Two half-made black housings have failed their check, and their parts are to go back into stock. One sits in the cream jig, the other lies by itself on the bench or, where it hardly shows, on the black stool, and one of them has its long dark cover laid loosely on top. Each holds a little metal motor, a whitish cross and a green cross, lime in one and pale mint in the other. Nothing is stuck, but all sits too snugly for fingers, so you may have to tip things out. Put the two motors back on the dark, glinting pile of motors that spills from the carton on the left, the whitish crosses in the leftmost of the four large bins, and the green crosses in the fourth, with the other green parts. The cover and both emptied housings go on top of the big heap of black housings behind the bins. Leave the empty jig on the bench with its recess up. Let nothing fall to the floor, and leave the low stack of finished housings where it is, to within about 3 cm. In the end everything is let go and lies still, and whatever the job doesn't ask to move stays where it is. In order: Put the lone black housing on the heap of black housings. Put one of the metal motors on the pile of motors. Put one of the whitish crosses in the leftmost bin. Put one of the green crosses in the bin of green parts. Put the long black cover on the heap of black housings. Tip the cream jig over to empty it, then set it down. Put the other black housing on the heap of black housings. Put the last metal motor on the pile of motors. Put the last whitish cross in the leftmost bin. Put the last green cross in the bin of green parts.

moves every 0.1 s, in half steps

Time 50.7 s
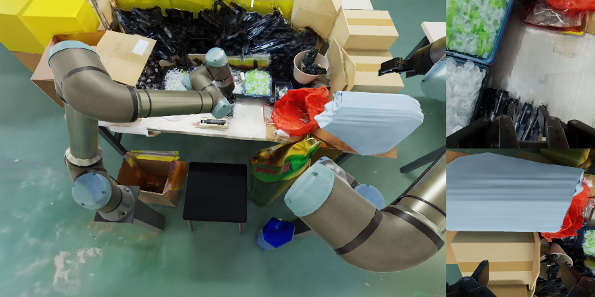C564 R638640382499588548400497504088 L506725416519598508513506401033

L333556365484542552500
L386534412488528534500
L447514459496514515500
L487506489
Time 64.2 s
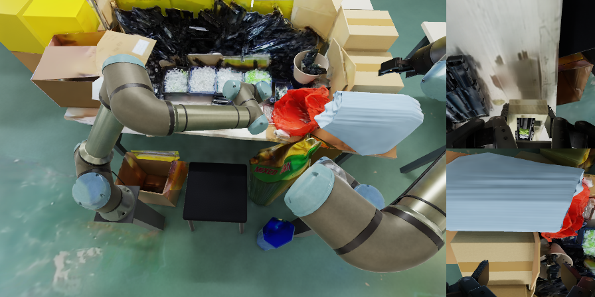C564 R638640382499588548400497504088 L488733399438578507468483407045

L468496499484526502490
L468496499484526502490
L468498499484526502490
L470496501484526502490
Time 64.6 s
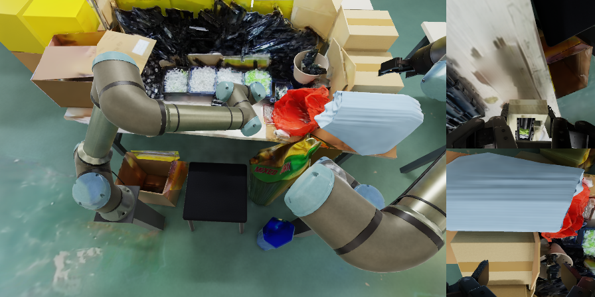C564 R638640382499588548400497504088 L482733399439578509454473416045

L468496499484526504490
L468496499485528506490
L470498499487526505490
L470496499487526505490
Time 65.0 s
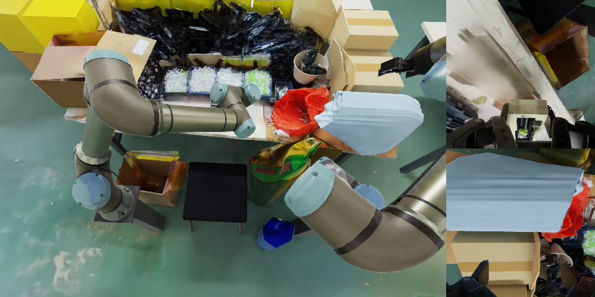C564 R638640382499588548400497504088 L477732399438577512441464427045

L470496499487526505490
L470496499487526505490
L472498499487526507490
L470496497487528507490
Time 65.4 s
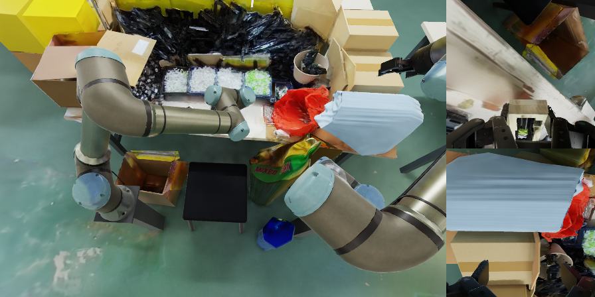C564 R638640382499588548400497504088 L471732399437576516432456441045

L472496499487526507490
L472496499487528507490
L472496499487528509490
L470496497489528509490
